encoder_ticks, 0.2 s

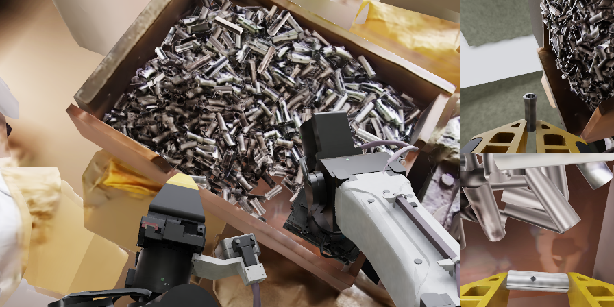R joints 23 108 62 -43 3 39, 298 -110 0, 4 -4 -100, -28 -96 3, 42. L joints -60 71 22 22 -65 75, 265 73 162, 97 13 -18, -20 16 -97, 5. Camera 108 -28 702, 36 10 -93, 27 -96 0
2310,3279,2757,1555,2085,2494,42,1360,2859,2298,2293,1304,2902,5

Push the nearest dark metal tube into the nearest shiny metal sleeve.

2304,3266,2799,1531,2083,2489,20,1360,2859,2298,2293,1304,2902,0
